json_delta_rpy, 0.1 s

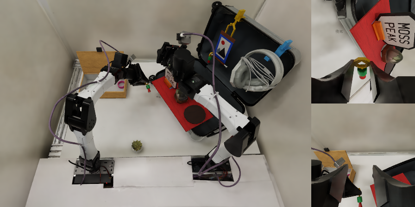R 414 -54 418, 98 22 -3, 20 -93 -31, 48. L 420 38 195, 39 -69 -61, -4 -68 74, 28. Camera -180 5 950, 52 -2 -86, -2 -100 2

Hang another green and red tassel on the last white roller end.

{"right": {"position": {"x": -6.0, "y": 6.6, "z": -5.2}, "rotation": {"roll": -2.1, "pitch": 0.7, "yaw": 1.7}, "grip": 0.56}, "left": {"position": {"x": 3.2, "y": -1.4, "z": 9.5}, "rotation": {"roll": -2.2, "pitch": -1.2, "yaw": -0.3}, "grip": 0.00}}
